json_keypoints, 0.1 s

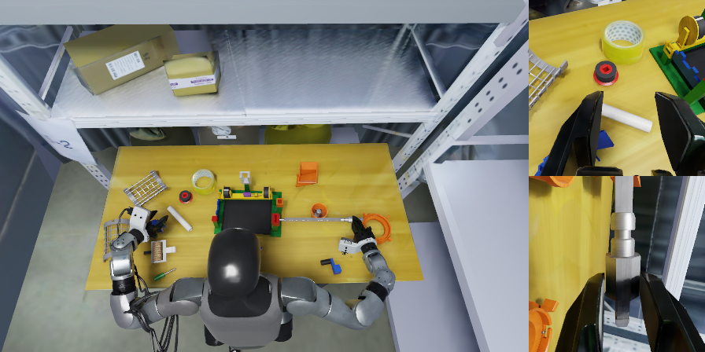R 257 -373 137, 93 20 -29, 28 9 96, 22. L 256 289 178, 78 -39 -49, -42 -91 5, 38. Camera -82 -38 1116, 46 -2 -89, 0 -100 2
{"right": {"points": [144.4, -396.7, 172.6, 250.6, -374.5, 117.3, 262.4, -370.9, 157.2]}, "left": {"points": [162.0, 335.1, 236.5, 243.4, 262.2, 179.1, 267.7, 315.0, 176.0]}}

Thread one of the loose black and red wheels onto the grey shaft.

{"right": {"points": [144.8, -389.5, 172.6, 254.1, -366.5, 127.6, 259.8, -364.7, 146.7]}, "left": {"points": [160.9, 340.3, 238.8, 245.1, 273.0, 178.8, 266.6, 325.8, 176.8]}}
